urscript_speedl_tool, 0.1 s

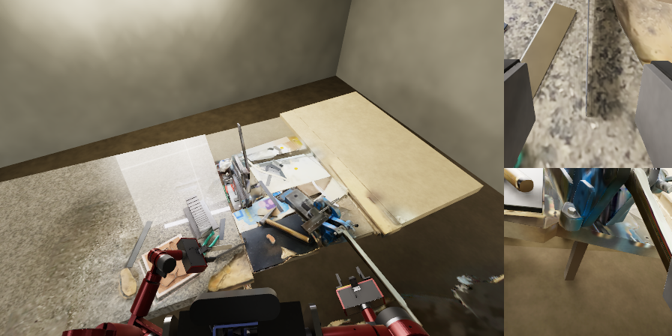R 359 1101 413, -8 36 93, 94 -29 19, 78. L -235 1152 535, 63 70 33, 46 1 -89, 44. Camera 1230, -3 73 68, 100 4 0

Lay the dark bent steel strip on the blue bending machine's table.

speedl(in_tool([0.000, 0.000, 0.000, 0.00, 0.00, 0.00]), a=5) # right
rq_move(4) # right
speedl(in_tool([-0.009, 0.000, 0.053, -0.03, 0.01, 0.05]), a=5) # left
rq_move(187) # left
